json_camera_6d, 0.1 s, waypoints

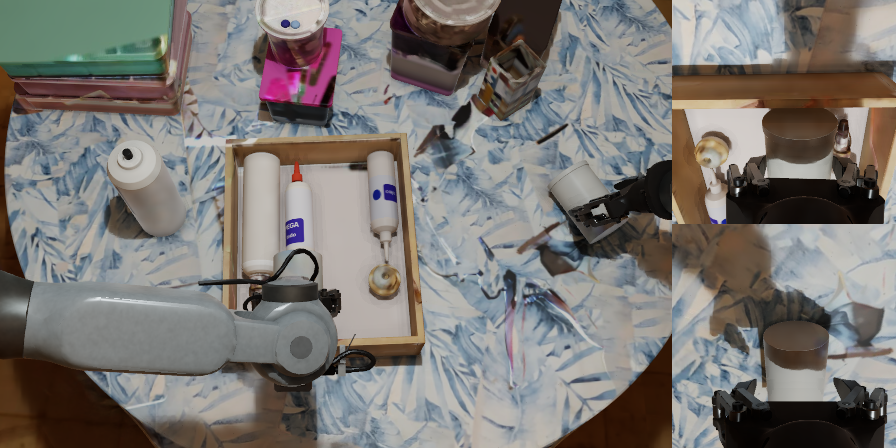R 401 -38 1107, -20 1 98, -87 46 -18, 89. L -53 105 1010, -1 -1 100, -100 4 -1, 72. Camera 1066, 0 -38 -93
{"right": {"position": [0.401, -0.038, 1.107], "rotation": [0.453, 0.888, 0.082, -0.869, 0.460, -0.180], "gripper": 0.089}, "left": {"position": [-0.053, 0.105, 1.010], "rotation": [0.036, 0.999, 0.009, -0.999, 0.036, -0.007], "gripper": 0.072}}

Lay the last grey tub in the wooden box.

{"right": {"position": [0.397, -0.036, 1.125], "rotation": [0.454, 0.888, 0.074, -0.869, 0.460, -0.183], "gripper": 0.077}, "left": {"position": [-0.055, 0.121, 1.043], "rotation": [0.033, 0.999, -0.003, -0.999, 0.033, -0.009], "gripper": 0.031}}
